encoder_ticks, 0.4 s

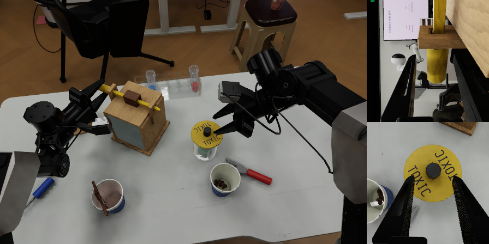R joints 13 125 -110 55 38 -59, 396 -129 158, 13 70 -70, 98 -18 0, 42. L joints -8 133 -67 -66 -29 90, 554 161 168, 75 -66 0, 0 0 -100, 40. Camera 74 13 688, 54 -9 -84, -16 -99 0
2201,3468,792,2676,2484,1378,42,1955,3563,1284,1293,1716,3074,40

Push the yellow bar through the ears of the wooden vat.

2201,3468,792,2676,2484,1378,42,1968,3539,1337,1266,1702,3074,41
